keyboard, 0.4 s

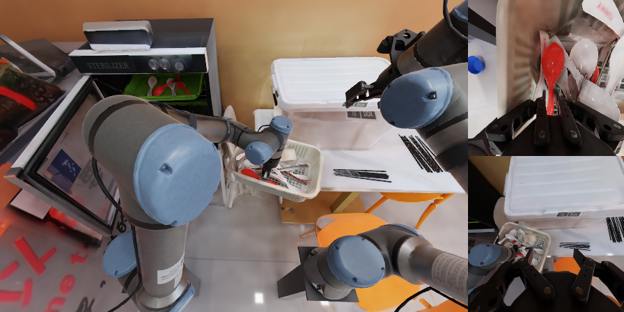R 379 344 475, 1 88 47, 100 1 -5, 88. L 119 723 463, -11 99 -6, 29 9 95, 20. Camera 760, -2 77 64, 100 2 0

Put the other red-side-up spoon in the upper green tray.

L> f1 e1 x20
